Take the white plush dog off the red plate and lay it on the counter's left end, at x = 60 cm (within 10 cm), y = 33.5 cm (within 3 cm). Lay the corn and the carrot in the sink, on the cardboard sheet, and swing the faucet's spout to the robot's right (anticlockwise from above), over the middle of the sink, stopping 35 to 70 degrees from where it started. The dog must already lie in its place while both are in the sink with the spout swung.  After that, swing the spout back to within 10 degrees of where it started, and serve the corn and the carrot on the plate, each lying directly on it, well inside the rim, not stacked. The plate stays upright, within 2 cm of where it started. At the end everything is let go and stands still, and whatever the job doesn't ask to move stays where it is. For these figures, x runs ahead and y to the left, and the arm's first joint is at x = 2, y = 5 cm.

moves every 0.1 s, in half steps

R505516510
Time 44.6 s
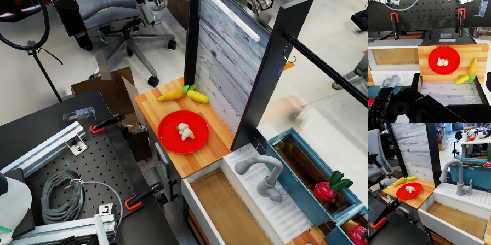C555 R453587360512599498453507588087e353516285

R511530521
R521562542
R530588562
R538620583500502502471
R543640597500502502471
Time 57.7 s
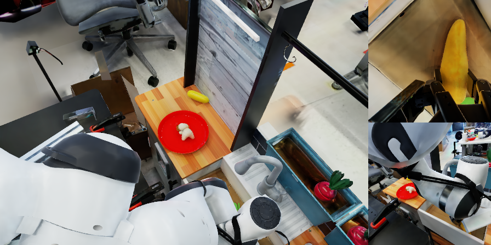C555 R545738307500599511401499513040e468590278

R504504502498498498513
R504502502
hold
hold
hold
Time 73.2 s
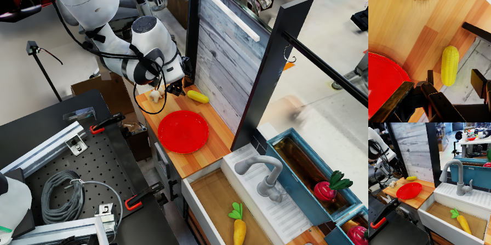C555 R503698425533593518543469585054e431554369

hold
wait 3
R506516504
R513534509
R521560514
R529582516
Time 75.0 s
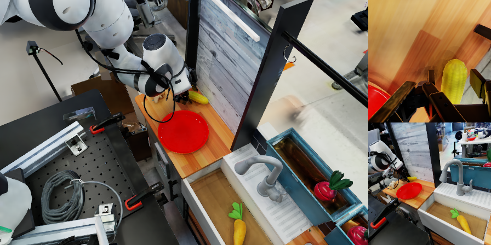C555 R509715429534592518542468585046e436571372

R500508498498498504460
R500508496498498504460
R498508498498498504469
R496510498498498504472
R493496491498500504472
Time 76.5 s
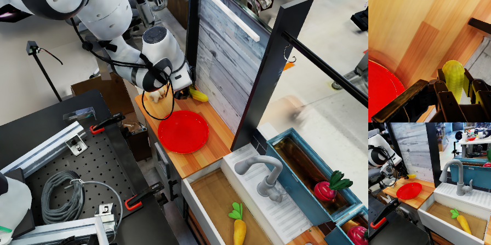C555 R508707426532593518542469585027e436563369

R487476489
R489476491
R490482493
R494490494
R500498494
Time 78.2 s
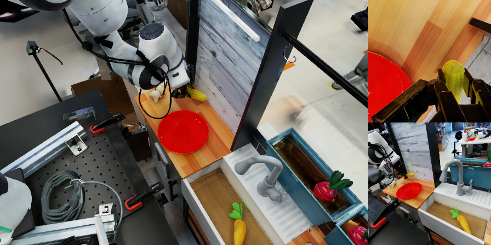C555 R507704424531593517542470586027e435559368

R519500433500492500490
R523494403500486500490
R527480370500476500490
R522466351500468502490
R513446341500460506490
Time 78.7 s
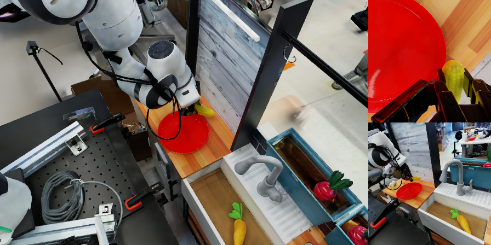C555 R513706404530594515533475591027e444556359

R505432340498456506490
R495422343495450508490
R487418349493448508490
R478434352493446508490
R476448352491444509490
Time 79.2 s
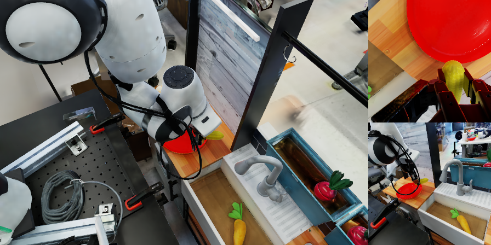C555 R517699372521597516507482598027e457545331

R484468355493444510490
R492484359497444510490
R509494368501446508490
R521502377506446506490
R538514390510448505490
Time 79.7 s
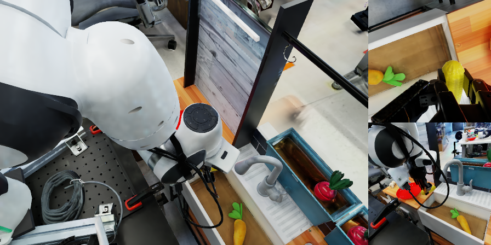C555 R517698345509598516479487597027e461542303

R555526402512450505490
R563546424512454503490
R568564445514458501490
R556590478514460499490
R546612503512462499490
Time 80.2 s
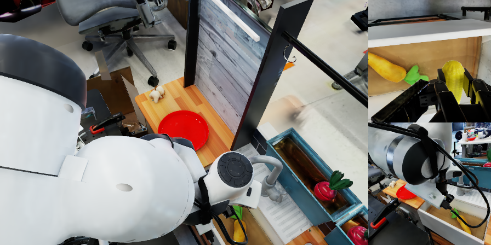C555 R525709324499598519453483586027e463556279

R534620526510466499490
R527622538510470499490
R525608540508474497490
R523596538504478496490
R524576530502482494490
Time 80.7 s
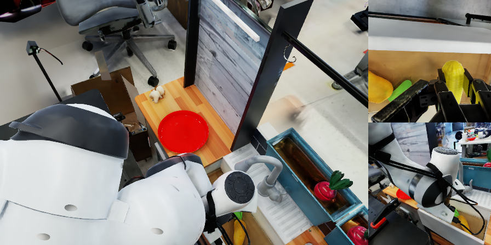C555 R525730328493597522440478577027e468576279

R524562526500486494490
R525542520500490494490
R525528518500492494490
R523514514502494494490
R521504510502494494490
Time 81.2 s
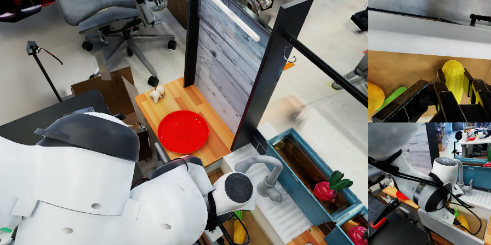C555 R525737330492597522437479574027e469584281

R517504509502496496490
R517504509
R517506509502498496519
R515506509502498496519
R513506509502498496519
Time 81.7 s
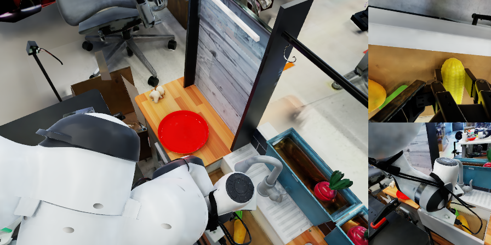C555 R526738330493597521436479574038e469584282

R509502511502498496512
R507496509
R505490508
R504492506
R500494504
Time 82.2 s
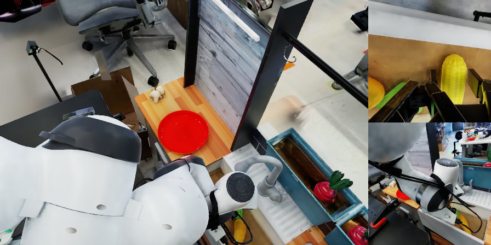C555 R528738332494597522435479573046e470586282

R500494500
R498496498
R498496498
R498496498
R496496498
R496496498
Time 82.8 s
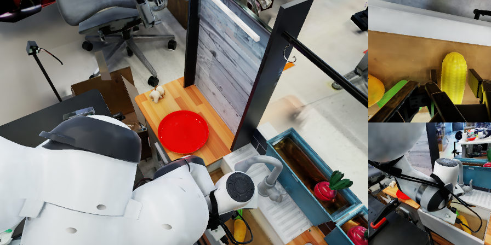C555 R528738332494597522435479573046e470586282

R494496498
R494496496
R496496496
R498496494
R498496494
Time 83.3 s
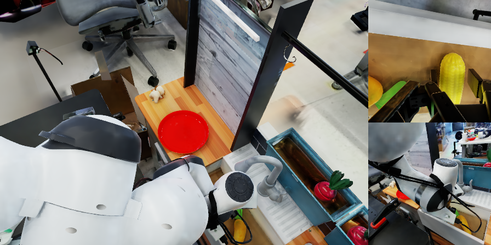C555 R528738332494597523435479573046e469586282

R498498496
hold
hold
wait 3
R502484496
R503468492
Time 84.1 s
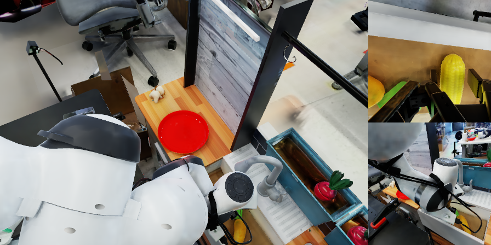C555 R527737331494597522435480573046e469584282

R505436486500504498500
R505408482500508494500
R506374478501516488520
R502350478501524482520
R497332486502532478517
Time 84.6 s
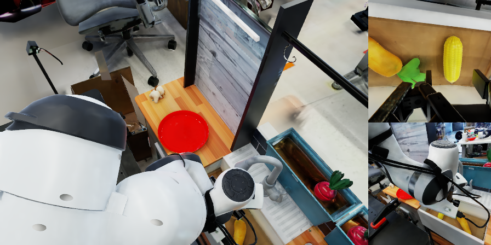C555 R532720328505597524438484577062e467570280

R493326491500536474508
R489324507498538472500
R490328521496538472500
R496328534496536472500
R501328540496536472500
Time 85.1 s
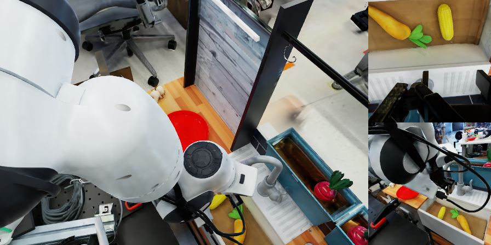C555 R533691330530593522453494588065e460544293

R505342538498534476500
R506356534499530480500
R508390529501522488500
R513418521501518492500
R515462513500514496500
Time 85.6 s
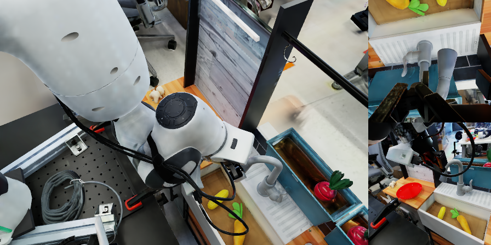C555 R536668336544588517465499594065e449527310

R517494509498510498500
R513512511500508500500
R511516513
R509514511
R509514509
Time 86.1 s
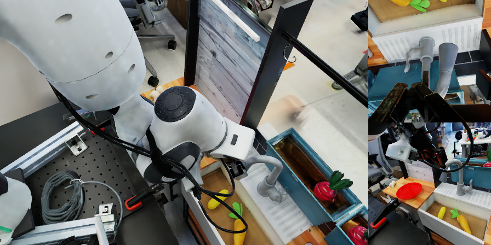C555 R537666336545588515467500595065e447526312

R509514509
R509514511
R509514511
R511510509
R512506505
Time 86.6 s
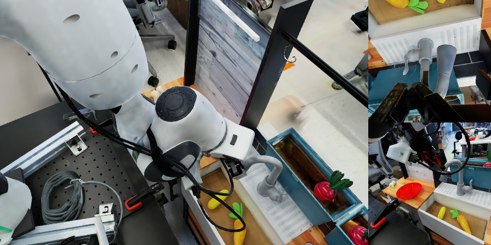C555 R537668337544588515469500595065e448527313

R510502501
R506500498
hold
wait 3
R508518503
R516536507
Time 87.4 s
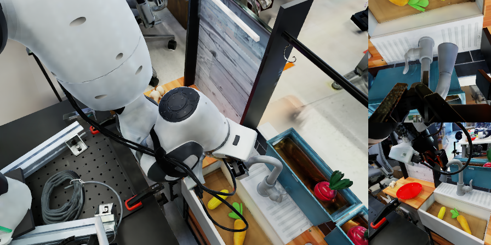C555 R538669337545588515469500595065e450529314

R529562510
R541582515
R543580515
R541570513
R530546508
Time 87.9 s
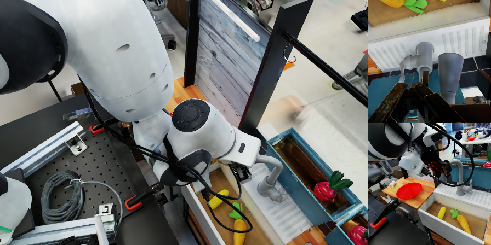C555 R543680339544589515470499595065e457537316

R522524504
R513508485498498498477
R506498468498498498477
R506496448498498498480
R504496436500496500490
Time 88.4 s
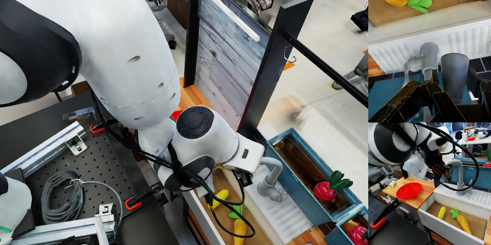C555 R545683336545588514471500596042e459541315

R507498430
R511496431500494500500
R516496441500494500500
R521496453500492500500
R522498467500492500500
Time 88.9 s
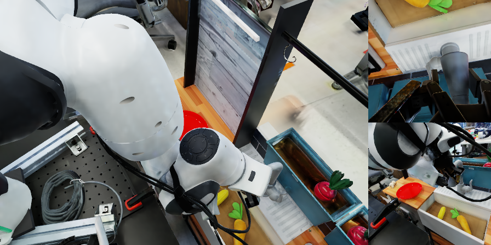C555 R548682324546588514472499596042e460541306

R522502471498492502500
R518504477498492502500
R515504481498492504500
R509504489498492504500
R507502492498492504500
